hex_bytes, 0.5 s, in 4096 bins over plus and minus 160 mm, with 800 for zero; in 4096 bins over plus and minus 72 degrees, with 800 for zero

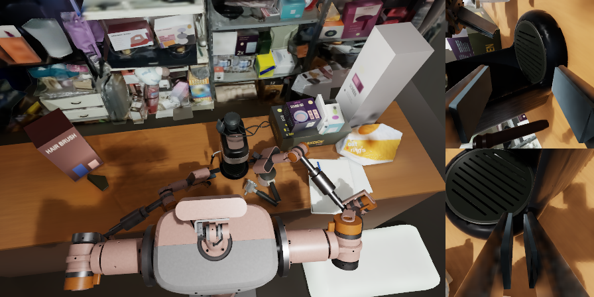R 132 1224 661, -55 77 32, 51 0 86, 8. L -54 1205 590, 76 41 50, -42 90 -10, 48. Camera 1301, -1 85 52, 100 1 0

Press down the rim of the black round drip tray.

82579A8FD80E7D07F4FFF7A58598C48037FB80BA30
